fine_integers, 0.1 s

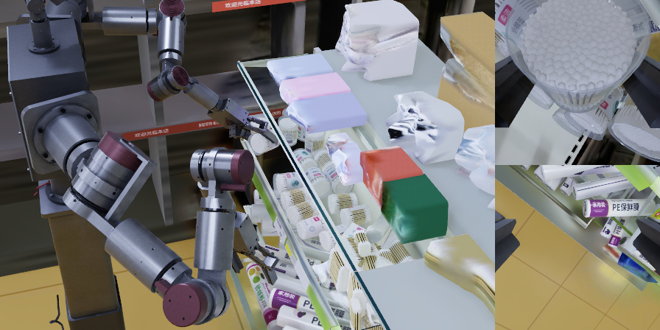R 320 -475 133, 31 -2 -95, 61 -77 21, 82. L 518 91 78, 70 -5 -71, -50 67 -54, 59. Camera -2 -1525 1283, 22 76 -61, 96 -28 0
32030,-47504,13280,28056,10160,4436,8192,51779,9148,7803,-9480,22128,-4533,5925

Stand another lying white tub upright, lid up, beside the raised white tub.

32212,-47410,13397,28057,10121,4510,8192,51552,9796,7470,-14566,19740,-5878,4506
